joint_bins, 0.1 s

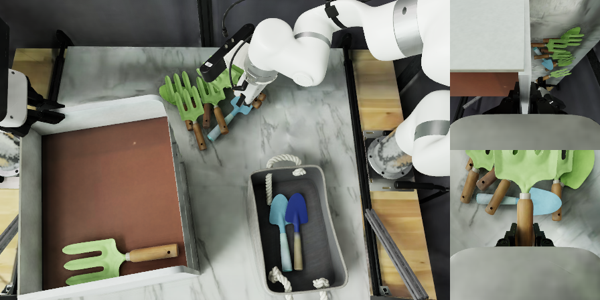R joints -16 -7 -38 -4 38 24, 126 -131 148, 8 10 -99, 78 -62 0, 21. L joints -27 -69 -30 25 69 -40, -40 244 395, 11 -63 -77, 98 18 0, 11. Camera -333 -72 1007, 34 0 -94, 1 -100 0

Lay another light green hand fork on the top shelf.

129 125 126 129 131 124 0 128 128 128 128 128 128 0
